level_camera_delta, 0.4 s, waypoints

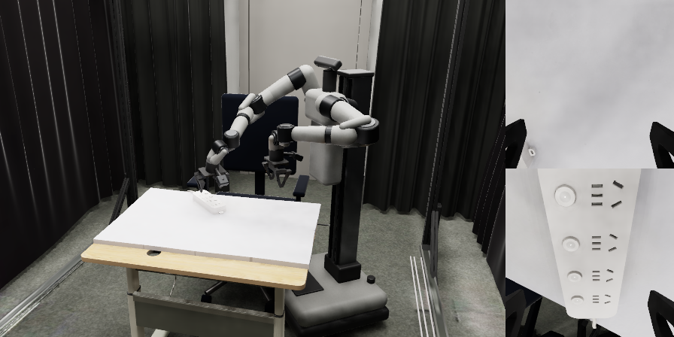R -179 731 1761, -12 98 19, -85 0 -53, 89. L 94 652 1646, 2 100 1, 37 0 -93, 89. Camera 816, 0 34 94, 100 0 0

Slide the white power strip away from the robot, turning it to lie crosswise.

R485503473502497501500 L500500500500500500499
